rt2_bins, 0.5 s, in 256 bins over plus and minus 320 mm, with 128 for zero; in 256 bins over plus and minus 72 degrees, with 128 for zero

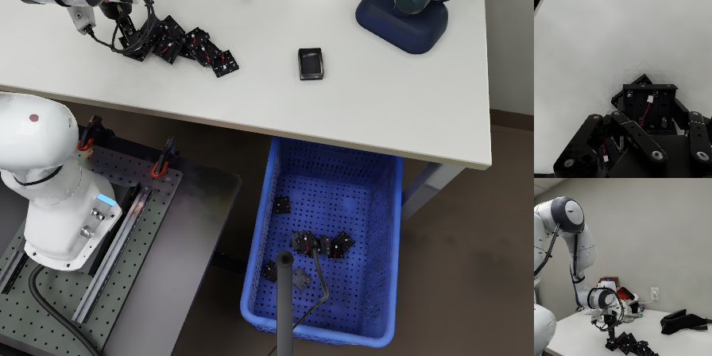R 431 72 26, -1 0 -100, 68 73 -1, 63. Camera -152 -481 831, 37 12 -92, 30 -95 0

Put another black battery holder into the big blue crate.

0 128 128 146 128 128 128 190
